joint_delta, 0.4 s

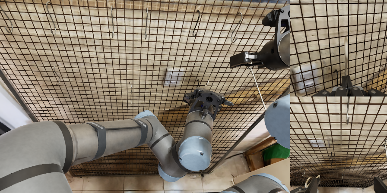R joints -71 -52 -111 -76 81 16, 376 -357 1542, 53 2 -85, 1 -100 -2, 87. L joints -147 -111 -112 19 121 -15, 380 -277 1394, 86 -38 -35, -40 -92 2, 4. Camera -7 -9 1943, 56 -8 -83, -5 -100 6

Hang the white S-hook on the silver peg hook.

L514362631552259614496
